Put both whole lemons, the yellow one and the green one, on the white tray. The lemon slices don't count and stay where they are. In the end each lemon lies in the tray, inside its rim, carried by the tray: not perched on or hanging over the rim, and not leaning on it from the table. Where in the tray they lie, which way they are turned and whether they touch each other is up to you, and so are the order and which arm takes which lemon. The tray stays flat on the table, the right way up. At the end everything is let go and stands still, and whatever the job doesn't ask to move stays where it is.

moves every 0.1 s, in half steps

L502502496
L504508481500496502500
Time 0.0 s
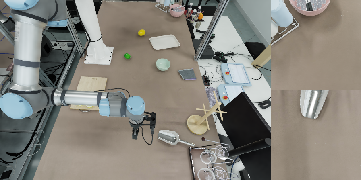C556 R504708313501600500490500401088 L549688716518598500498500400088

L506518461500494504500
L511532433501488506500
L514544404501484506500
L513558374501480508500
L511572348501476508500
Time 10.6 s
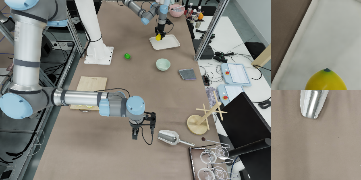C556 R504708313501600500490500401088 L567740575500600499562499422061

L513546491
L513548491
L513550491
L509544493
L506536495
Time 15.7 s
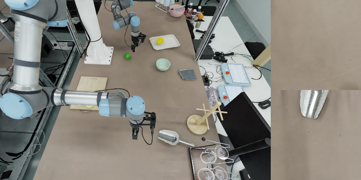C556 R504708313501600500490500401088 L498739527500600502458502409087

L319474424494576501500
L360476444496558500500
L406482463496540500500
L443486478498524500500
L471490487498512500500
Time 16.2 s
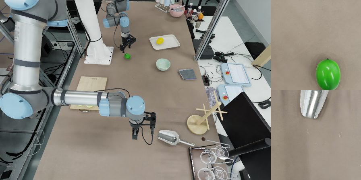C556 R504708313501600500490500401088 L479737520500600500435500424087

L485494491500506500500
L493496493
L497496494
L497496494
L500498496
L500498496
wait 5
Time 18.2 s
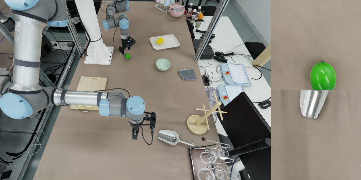C556 R504708313501600500490500401088 L479740517500600500433500425087

L511534487500496502500
L511538487
L511542487
L509534491
L507536493500498500491
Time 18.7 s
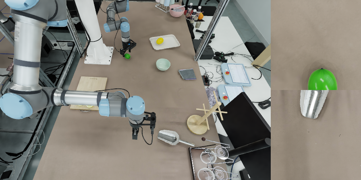C556 R504708313501600500490500401088 L480746515499600500434500425087

L506536495498498500491
L506540495498498500491
L504544496
L502536498
L502528500500500500460
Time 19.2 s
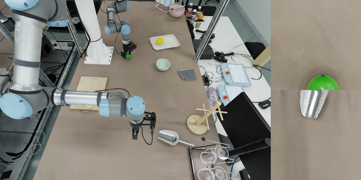C556 R504708313501600500490500401088 L481751514499600499435499424078

L500516500500500500460
L500510500500500500460
L500504500
L500502500500500500460
L500502500500500500460
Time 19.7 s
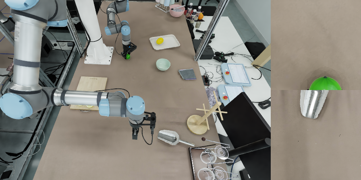C556 R504708313501600500490500401088 L481753514499600500435499424050

L500502502500500500460
L500502502500500500460
L500502502500500500460
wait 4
L504490504
L507478505
L509468507
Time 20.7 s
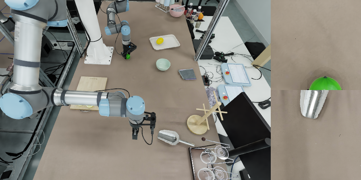C556 R504708313501600500490500401088 L481752514499600500435499424050

L513456507
L515452507
L515450507
L515450507
L515448507
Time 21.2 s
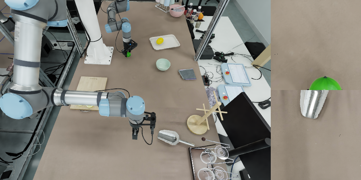C556 R504708313501600500490500401088 L482746515499600500435499424050

L513460505
L508470503
L506480501
L504488500
L504492500
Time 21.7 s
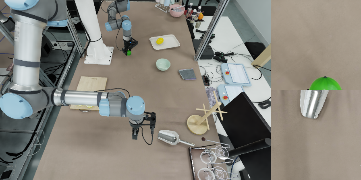C556 R504708313501600500490500401088 L483742516499600500435499424050

L504494498
L502494498
L502494498
L502494498
L502494498
L502494498
L502496498
L502496498
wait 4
L521502504
L572506519504500498490
L651510543506502497490
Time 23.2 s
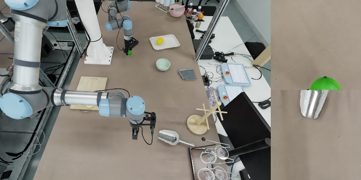C556 R504708313501600500490500401088 L487741516499600500435500424050

L743510578508502499490
L716508570506502499490
L780496606506502499490
L714492585
L774474625
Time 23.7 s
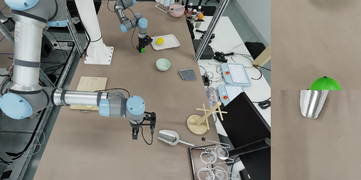C556 R504708313501600500490500401088 L521742528500600503434503425050

L711476601
L772454647
L711460617
L760434662500498502490
L698446628
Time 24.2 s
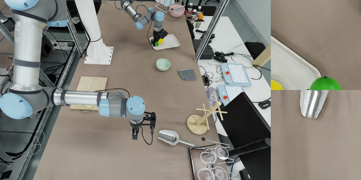C556 R504708313501600500490500401088 L557736547500600504434503425050

L730422665496498502490
L672436629
L689420653494498501490
L679414657492498499490
L653422639494498499490
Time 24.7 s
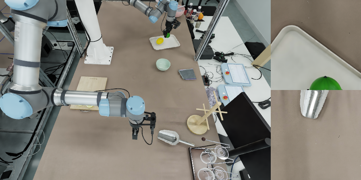C556 R504708313501600500490500401088 L586725568499600502435501424050

L611440603
L567462565
L536480537
L518492518
L509496509
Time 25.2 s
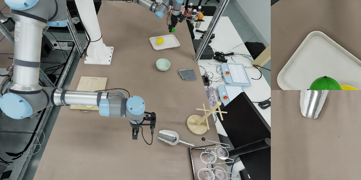C556 R504708313501600500490500401088 L597719579500600500435500424050

L505500506
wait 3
L502512502
L502524502
L502536502
L500544500
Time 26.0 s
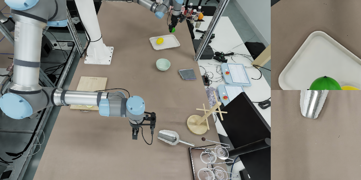C556 R504708313501600500490500401088 L597721579500600500435500424050

L498550496
L498552496
L498550498
L498552498
L498552498
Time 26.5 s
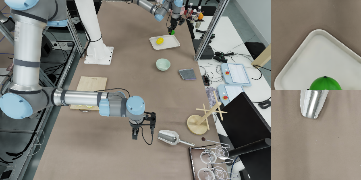C556 R504708313501600500490500401088 L598728580500600500435500424050

L498552498
L498552496
L498552496
L498552496
L498550498
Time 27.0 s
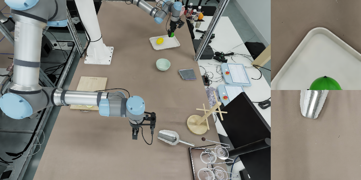C556 R504708313501600500490500401088 L598735580500600500435500424050

L496552498
L496552498
L496552496
L498552496
L498552496
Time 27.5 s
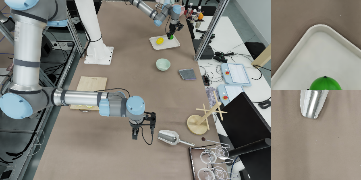C556 R504708313501600500490500401088 L598743580500600500435500424050

L498554496
L498552498
L498544498
L496536498
L496528496
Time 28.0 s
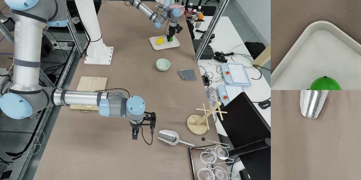C556 R504708313501600500490500401088 L598749580500600500435500424050

L496522496
L496514496500500500525
L498508496500500500525
L498504496500500500525
L498500496500500500525
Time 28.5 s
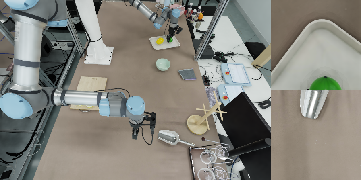C556 R504708313501600500490500401088 L598751580500600500435500424058

L498488496500500500523
L498476496500500500508
L498466498
L498460504
L499456506
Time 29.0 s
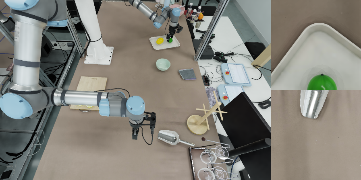C556 R504708313501600500490500401088 L598747579500600500435500424074

L499456506
L499456506
L499456506
L496454504
L496454504
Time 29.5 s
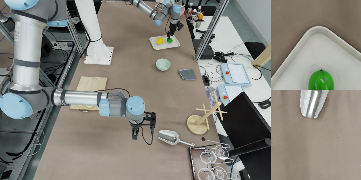C556 R504708313501600500490500401088 L598740579500600500435500424074

L496454504
L498456504
L499468506
L499480506
L499490506
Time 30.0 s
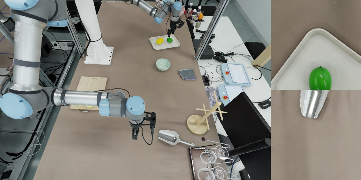C556 R504708313501600500490500401088 L597734579500600500435500424074

L499496506
L498500504
L498502504
L498502502
hold
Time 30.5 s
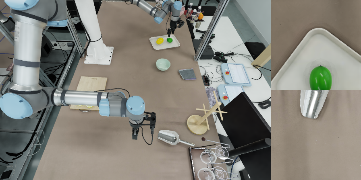C556 R504708313501600500490500401088 L597734579500600500435500424074

hold
hold
hold
hold
hold
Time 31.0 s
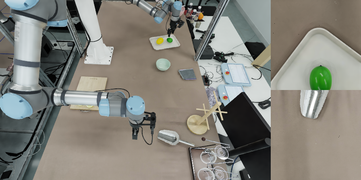C556 R504708313501600500490500401088 L597734579500600500435500424074

hold
hold
hold
hold
hold
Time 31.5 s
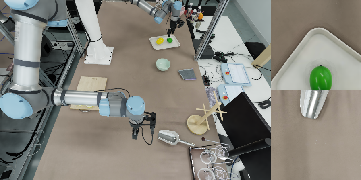C556 R504708313501600500490500401088 L597734579500600500435500424074

done
